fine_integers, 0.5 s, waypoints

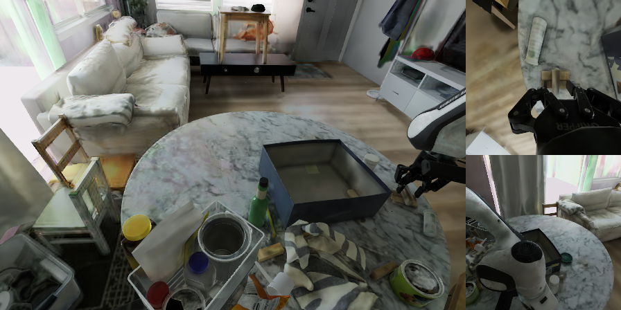R 360 -378 42, 0 0 -100, 85 52 0, 53. Camera 373 423 585, 56 -54 -63, -65 -75 5
35979,-37804,4201,-15361,-27396,36,5251

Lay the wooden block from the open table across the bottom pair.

35979,-37804,4201,-15380,-27382,34,1
